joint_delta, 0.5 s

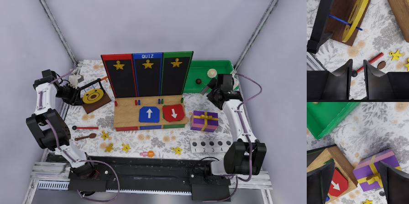R joints -1 83 72 -41 7 36, 368 -308 189, 61 -13 -78, -53 -80 -29, 85. L joints 25 101 85 -63 30 49, 340 402 144, 38 -38 -84, -49 -86 17, 22. Camera -148 -20 999, 51 1 -86, 4 -100 1

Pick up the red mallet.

L460410373591361031505
